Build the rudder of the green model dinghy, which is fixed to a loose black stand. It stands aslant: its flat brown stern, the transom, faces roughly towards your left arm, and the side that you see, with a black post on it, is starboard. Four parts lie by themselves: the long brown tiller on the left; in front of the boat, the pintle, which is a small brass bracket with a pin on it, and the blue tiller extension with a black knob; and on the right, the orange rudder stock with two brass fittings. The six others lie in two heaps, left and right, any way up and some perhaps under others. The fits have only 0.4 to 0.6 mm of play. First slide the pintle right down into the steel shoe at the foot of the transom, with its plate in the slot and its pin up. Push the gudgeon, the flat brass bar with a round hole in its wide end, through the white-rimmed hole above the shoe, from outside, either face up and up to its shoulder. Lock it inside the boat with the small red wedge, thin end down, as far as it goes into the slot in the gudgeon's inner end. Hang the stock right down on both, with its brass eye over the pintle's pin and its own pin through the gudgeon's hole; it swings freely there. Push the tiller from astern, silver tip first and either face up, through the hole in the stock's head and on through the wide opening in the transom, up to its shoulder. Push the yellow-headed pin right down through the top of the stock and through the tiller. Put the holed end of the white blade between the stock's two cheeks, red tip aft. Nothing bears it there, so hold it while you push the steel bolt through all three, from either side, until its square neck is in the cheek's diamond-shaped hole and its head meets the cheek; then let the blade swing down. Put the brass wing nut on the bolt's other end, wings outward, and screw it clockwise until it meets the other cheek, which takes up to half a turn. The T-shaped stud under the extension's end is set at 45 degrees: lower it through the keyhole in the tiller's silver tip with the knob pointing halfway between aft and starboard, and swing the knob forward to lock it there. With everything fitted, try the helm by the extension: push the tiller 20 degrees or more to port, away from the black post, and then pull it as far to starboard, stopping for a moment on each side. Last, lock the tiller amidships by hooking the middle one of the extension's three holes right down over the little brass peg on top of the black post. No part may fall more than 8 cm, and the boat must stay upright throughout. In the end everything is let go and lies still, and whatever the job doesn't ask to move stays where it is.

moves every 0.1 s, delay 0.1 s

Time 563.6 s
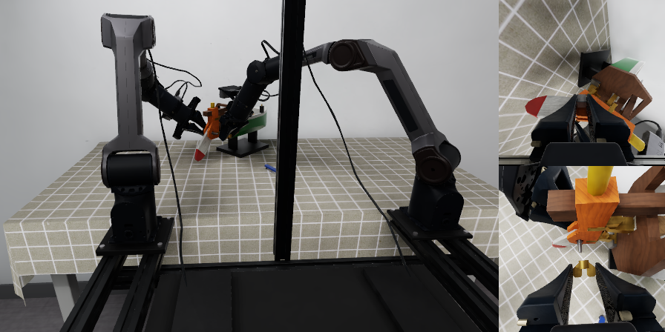C521 R482569487455585526554503584036 L467569497566567535539430559015

R498495495
R498496495
R498496495
R499495495
R499495496
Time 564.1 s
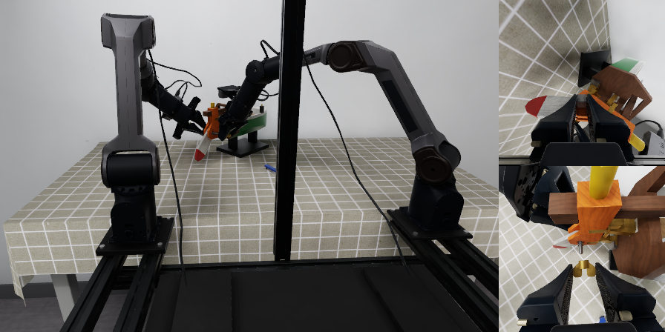C521 R482569486455585526554503584036 L467569497566567535539430559015

R499496498
R499496500
R500496500
R500498500
hold
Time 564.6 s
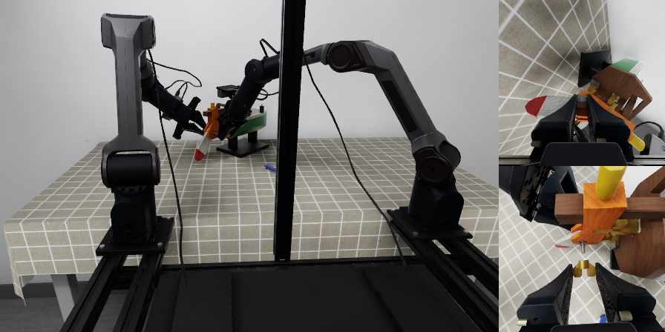C521 R482569486455586525553503585036 L467569497566567535539430559015

hold
hold
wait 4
R499501501498502499490
R497501501496503498490
R496501501495504497490
